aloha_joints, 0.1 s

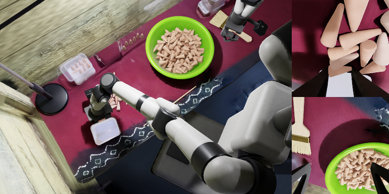R joints -44 119 -69 -132 -89 -48 -6, 166 -391 199, -1 -1 -100, 1 100 -1, 89. L joints -26 -29 16 -40 -110 65 -70, 497 138 15, -14 24 -96, -61 -79 -11, 34. Camera 241 249 1168, 11 -24 -96, -90 -44 1
[-0.453, -0.507, 0.273, -0.695, -1.922, 1.139, -1.220, 0.38, -0.766, 2.069, -1.197, -2.301, -1.560, -0.841, -0.104, 0.99]

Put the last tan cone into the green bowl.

[-0.495, -0.505, 0.297, -0.649, -1.909, 1.141, -1.197, 0.36, -0.766, 2.069, -1.197, -2.301, -1.560, -0.841, -0.104, 0.99]
